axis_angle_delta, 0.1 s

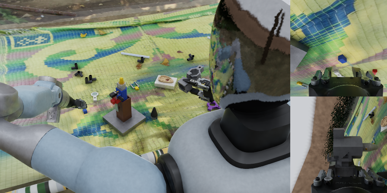R 480 -140 226, 83 53 -15, 2 -29 -96, 43. L 674 257 57, 52 -37 -77, 49 87 -8, 48. Camera -243 272 883, 71 -24 -66, -32 -95 0

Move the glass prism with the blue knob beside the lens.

right position: 0.0 0.0 0.0; gripper: 0.0
left position: -0.1 -0.3 0.5; rotation: -0.47 0.34 0.81 9.2; gripper: 4.8
